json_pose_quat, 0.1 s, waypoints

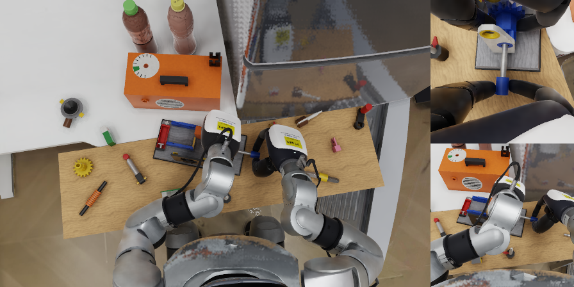R 263 -91 46, 0 51 -86, 98 -19 -11, 16, tips -19 105 185, -18 135 193, -18 100 111, -38 101 107, -57 106 101. L 283 -8 50, -12 -5 -99, 98 -19 -11, 28, tips 10 101 189, 12 144 196, 12 102 112, 31 108 109, 49 113 101. Camera 117 22 891, 21 -1 -98, -5 -100 0
{"right": {"position": [0.263, -0.091, 0.046], "rotation": [0.205, -0.754, -0.602, -0.164], "gripper": 0.016, "thumb": [-0.019, 0.105, 0.185], "index": [-0.018, 0.135, 0.193], "middle": [-0.018, 0.100, 0.111], "ring": [-0.038, 0.101, 0.107], "little": [-0.057, 0.106, 0.101]}, "left": {"position": [0.283, -0.008, 0.050], "rotation": [0.021, -0.768, -0.637, 0.064], "gripper": 0.028, "thumb": [0.010, 0.101, 0.189], "index": [0.012, 0.144, 0.196], "middle": [0.012, 0.102, 0.112], "ring": [0.031, 0.108, 0.109], "little": [0.049, 0.113, 0.101]}}

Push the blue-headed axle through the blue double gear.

{"right": {"position": [0.265, -0.087, 0.049], "rotation": [0.209, -0.748, -0.606, -0.168], "gripper": 0.000, "thumb": [-0.019, 0.105, 0.186]}, "left": {"position": [0.283, -0.008, 0.049], "rotation": [0.020, -0.768, -0.637, 0.064], "gripper": 0.000, "thumb": [0.010, 0.101, 0.190], "index": [0.012, 0.143, 0.195]}}
